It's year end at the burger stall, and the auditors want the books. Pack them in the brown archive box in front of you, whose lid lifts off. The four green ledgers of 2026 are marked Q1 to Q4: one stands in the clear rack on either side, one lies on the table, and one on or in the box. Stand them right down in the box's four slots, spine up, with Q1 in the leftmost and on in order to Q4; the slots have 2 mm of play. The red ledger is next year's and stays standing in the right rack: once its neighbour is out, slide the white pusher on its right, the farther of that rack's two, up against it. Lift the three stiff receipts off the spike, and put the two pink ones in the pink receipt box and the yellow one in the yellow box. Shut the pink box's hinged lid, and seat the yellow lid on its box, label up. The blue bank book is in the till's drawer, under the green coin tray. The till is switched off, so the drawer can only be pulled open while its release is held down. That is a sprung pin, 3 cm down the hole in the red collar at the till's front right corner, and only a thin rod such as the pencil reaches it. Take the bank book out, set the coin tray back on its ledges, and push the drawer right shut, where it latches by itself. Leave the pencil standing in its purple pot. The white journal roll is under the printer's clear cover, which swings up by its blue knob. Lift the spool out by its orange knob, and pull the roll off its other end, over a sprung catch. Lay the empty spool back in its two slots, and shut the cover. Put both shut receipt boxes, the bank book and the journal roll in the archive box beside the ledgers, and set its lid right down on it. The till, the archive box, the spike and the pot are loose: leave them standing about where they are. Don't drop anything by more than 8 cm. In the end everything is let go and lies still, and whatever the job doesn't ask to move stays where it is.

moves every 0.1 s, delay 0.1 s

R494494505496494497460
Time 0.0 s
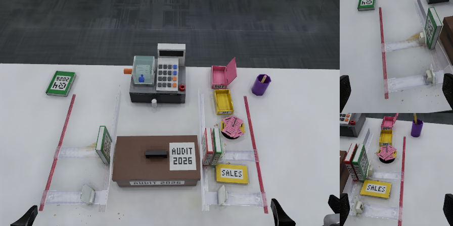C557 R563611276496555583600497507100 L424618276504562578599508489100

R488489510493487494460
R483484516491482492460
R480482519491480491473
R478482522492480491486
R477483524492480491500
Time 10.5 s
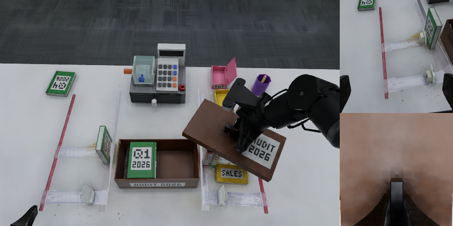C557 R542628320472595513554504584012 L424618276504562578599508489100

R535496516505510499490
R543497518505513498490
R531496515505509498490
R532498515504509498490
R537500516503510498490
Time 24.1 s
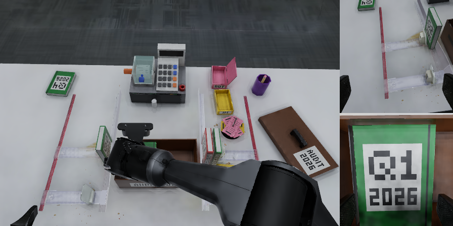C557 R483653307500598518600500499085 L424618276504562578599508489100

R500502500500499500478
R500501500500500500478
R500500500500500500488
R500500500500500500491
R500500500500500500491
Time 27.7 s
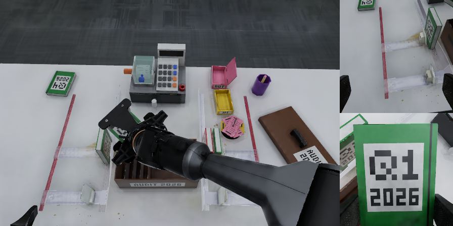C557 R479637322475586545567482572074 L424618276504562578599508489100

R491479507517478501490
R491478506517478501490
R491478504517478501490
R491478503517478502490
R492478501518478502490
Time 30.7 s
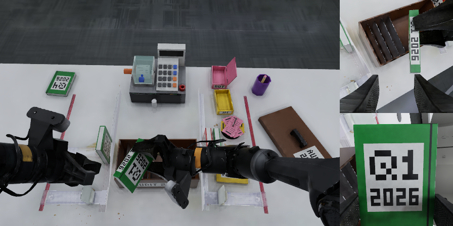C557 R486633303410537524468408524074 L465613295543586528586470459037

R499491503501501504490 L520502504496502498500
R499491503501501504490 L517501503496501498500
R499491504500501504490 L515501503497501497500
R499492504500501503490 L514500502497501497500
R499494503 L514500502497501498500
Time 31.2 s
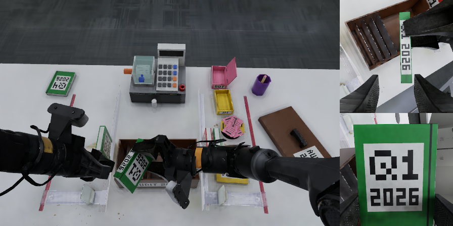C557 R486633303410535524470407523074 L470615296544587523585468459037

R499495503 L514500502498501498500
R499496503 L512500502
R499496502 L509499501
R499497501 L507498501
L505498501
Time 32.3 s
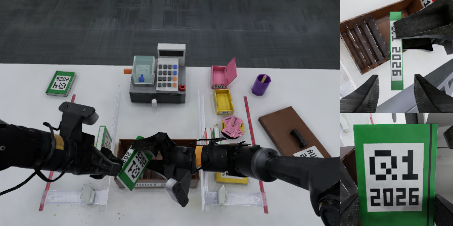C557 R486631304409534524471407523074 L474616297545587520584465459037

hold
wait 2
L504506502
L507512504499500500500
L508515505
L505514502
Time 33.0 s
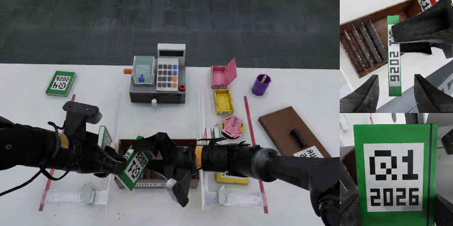C557 R486631304409534524471407523074 L475617298546586521584465459037

L504513501
L503512500
L503512500
L502511499
L502510499
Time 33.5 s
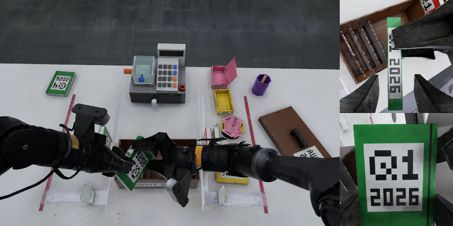C557 R486631304409534524471407523074 L478621299546586520584464460037

L502509499
L501509499
L501508499
L500507499
L499505498
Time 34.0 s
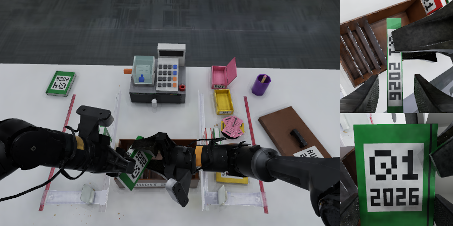C557 R486631304409534524471407523074 L479623300546586520584464460037

L498505497
L498504497
L498504497499500501471
L499503498500500500471
L499502499500500500485
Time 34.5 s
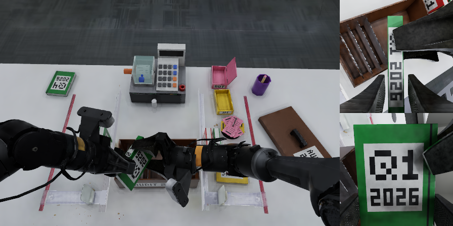C557 R486631304409534524471407523074 L479624300546587520584464460020

L499501499500500500494
L499500499500500500493
L499500499500500500493
hold
hold
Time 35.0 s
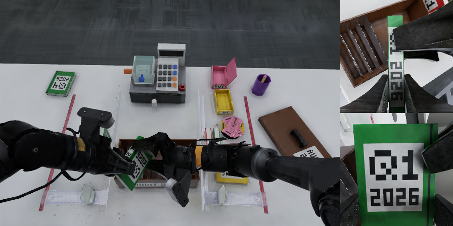C557 R486632304409534524471407523074 L479624299546586520584464460016

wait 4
R500500500500500501519
R500500500500500501519
R501500500500500500513
R502503500 L502497502
R502504500 L502497502
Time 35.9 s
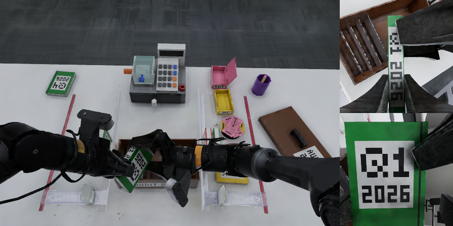C557 R485631304409533524473407523091 L478625299545587519585465460016

R502503500 L502497502
R501503500 L501497502
R513499497 L501497502
R525495494 L501498502
R537493493500502499500 L498499505500495504490
R541492492499504499500 L495501509500491508490
R532494493499503500500 L494502509499489508490
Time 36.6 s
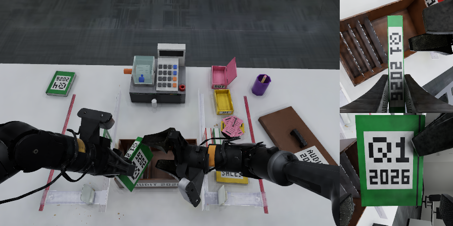C557 R494628304410533528472407523091 L478624299544587521586466461016

R532495494498505500500 L491505510499488510490
R532496496498506500500 L491505509498488511490
R530497496498506500500 L492505509499489510490
R518499496498503500500 L490505511499486512490
R507501495 L488506512499484513490
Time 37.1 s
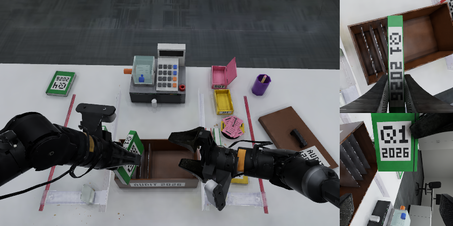C557 R507625304413534536474407525091 L476624303529592526594478475016

R501502495 L487506514499482515490
R500502495 L487506514499483515490
R500502496 L489505510499488511490
R500502496 L491507506500492508490
R499502496 L493509504500495505490
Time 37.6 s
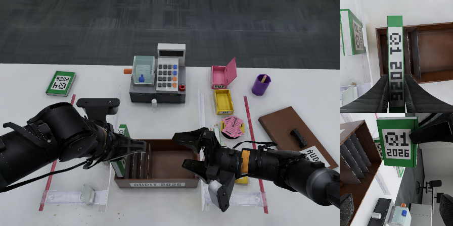C557 R509625304413534536474407526091 L472626308508595529600493494016

R499501498 L495510503500495505490
L495511503499495505490
L495512503499496505490
L495511503500497504490
L496508502500498503490
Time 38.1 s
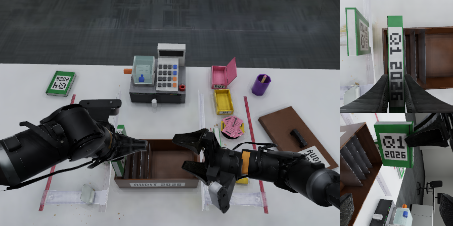C557 R509625303413534536475407527091 L471629309503596529600497500016

L496506501500498503490
L496505500
L497505500
L497504500
L496504500
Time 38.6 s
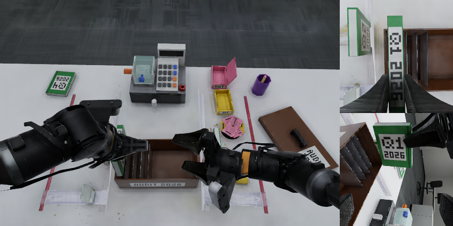C557 R509625303413534536475407527091 L471629309501596530600498501016

L496504500
L497503499
L498502499
hold
hold
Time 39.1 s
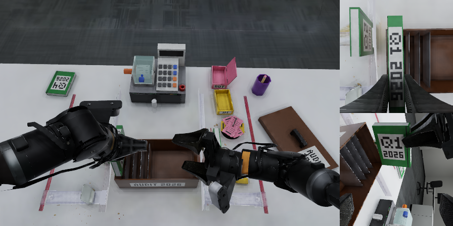C557 R509625303413534536475407527091 L470630309499596529600500502016

hold
L499501500
L499502502500501500490
L499502502
L500501502
L501500502
L501499502
L501503502
L502506502
L502511502
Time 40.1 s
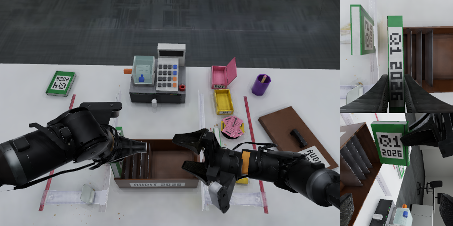C557 R509625303413534536475407527091 L470631309499596529600501501016

L502515502
L502511508
L502505513
L501500512
L502497509
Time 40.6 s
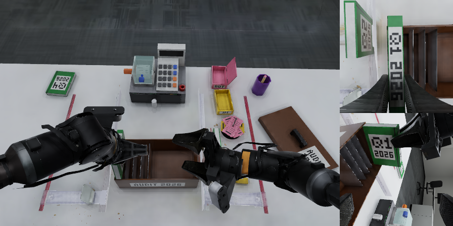C557 R509625303413534536475407526091 L469636310498596528600502501016

L503499503506500498490
L503502499510500498490
L503505496513500498490
L503505494514500498490
L499502495510500499490
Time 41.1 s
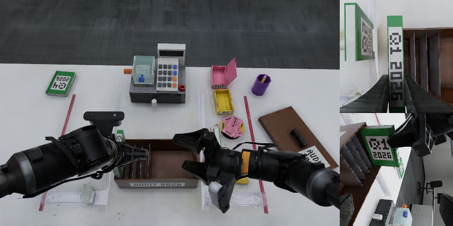C557 R509625303413534536475407526091 L469638310498593537600502500016

L495500496506500500490
L495498499503500500490
L496497500
L498502500
L498505499
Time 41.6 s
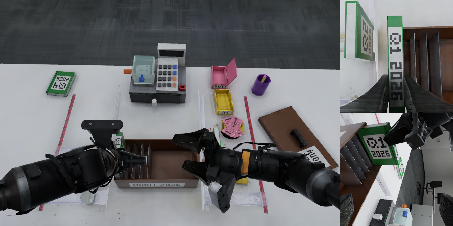C557 R509625303413534536475407526091 L469639309498590543600502500016

L498508499
L498506499
L498507499
L499508499
L499510499
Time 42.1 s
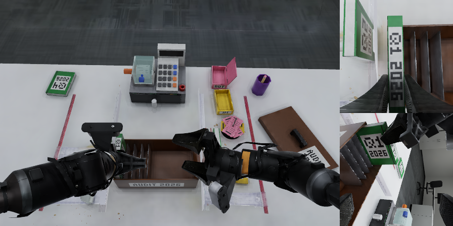C557 R509625303413534536475407526091 L469641308498590544600502500016

L499509499
L499506500
L499503500
hold
hold
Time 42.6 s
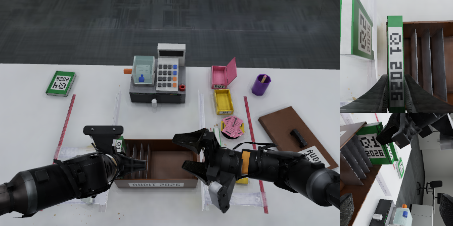C557 R509625303413534536475407526091 L469644308498590543600502500016

hold
R505501514502505498500 L499505500500500499490
R510501529504511496500 L500509500
R512502535505514495500 L500510501
R517503540505517494500 L500510501
R520503543505519493500 L501510502500500498490
R519503539504517493500 L501509501
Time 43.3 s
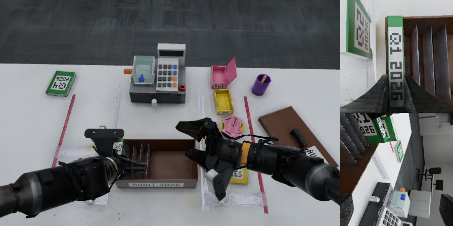C557 R511625313420536548474407525091 L468647308499590543600502499016

R523503539504518493500 L501506502
R526503539503519493500 L501502502
R524503534502517493500
R527504535501518493500 L501499502500499499514
R530504535500519492500 L501499502500499499512
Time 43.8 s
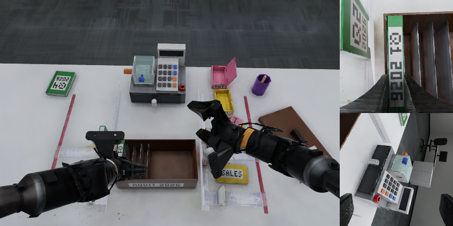C557 R519626327436539566471408527091 L468650308499590543600501499017

R528504530500517493500 L501499502500499499508
R532505529499519493500
R535506529497520492500
R531505524497517493500
R534507522495518493500 L501491500
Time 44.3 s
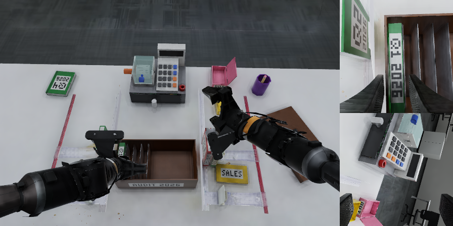C557 R529627339457545578470411535091 L468649308499590543600501500027

R537509521494520493500 L500483500
R530507516495516494500 L499485499
R532509513492517494500 L497490498
R535511511490518494500 L496496498
R538515508486521494500 L497498498
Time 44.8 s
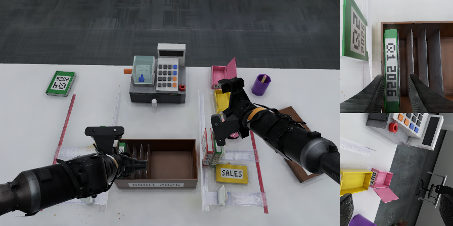C557 R541630347481555582473417549091 L470646308501590543600499500027

R539517504484521495500 L497497499
R534519497482520497500 L497497499
R530519492480518498500 L498498499
R522520486478516500500
R516520481477514502500
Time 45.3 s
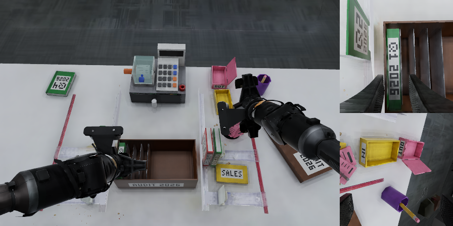C557 R553636347504573568486433573091 L469645308500590543600500500027

R508519476476511504500
R502517473475509505500
R494514471475507508500
R489512469474505509500
R482508468475502511500
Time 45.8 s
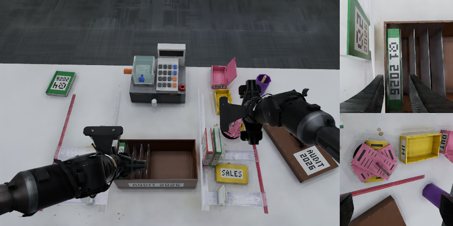C557 R553641339506589544500456590091 L469645308500590543600500500027

R477504467475500513500
R474500468478498513500
R475497471481496513500
R478496475484496511500
R482495479487496509500
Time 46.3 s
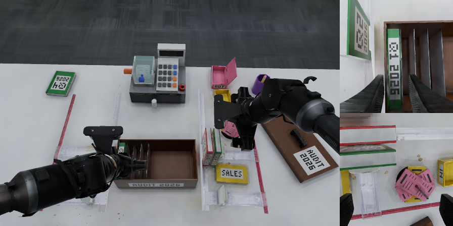C557 R544641329490598518506483598091 L469645308500590543600500500027

R485495483490496508500
R488495485492496507500
R490496488493497506500
R492496489494497505500
R492496490494497504500
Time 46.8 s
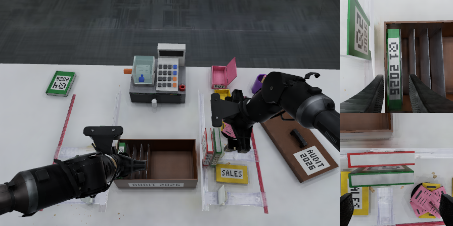C557 R539639325480598507504493600091 L469645308500590543600500500027

R492496490494497504500
R492496490494497504500
R494497491495498503500
R496498492497498502500
R498499494498498502500
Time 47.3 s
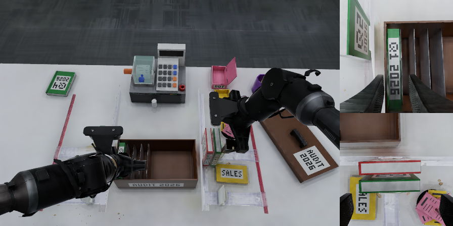C557 R537637323477597503503498600091 L469645308500590543600500500027

R498499494498498502500
R498499494498498501500
R499499494
R500500495
R500500497
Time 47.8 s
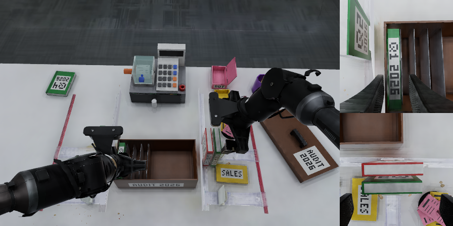C557 R536637322476597501502499600091 L469645308500590543600500500027

R500500498
hold
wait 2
R498507499
R497514498
R496517499
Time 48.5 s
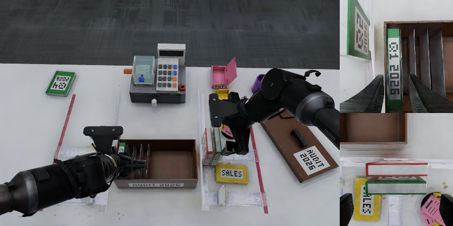C557 R536638321475597499501501600091 L469645308500590543600500500027

R496513502
R496512504
R496511504
R496512503
R496510503
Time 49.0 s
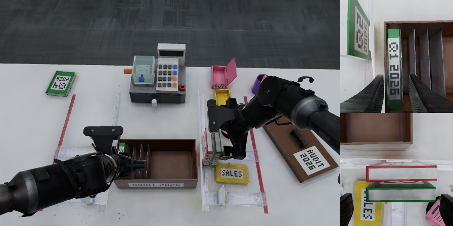C557 R536643320475597499502502600091 L469645308500590543600500500027

R497509503
R497509503
R497509503
R497508503
R497506503
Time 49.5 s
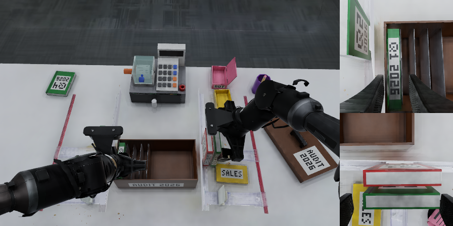C557 R535645320475597499502502600091 L469645308500590543600500500027

R497504503
R498503503
R498503503
R498503503501500500472
R499502502500500500472
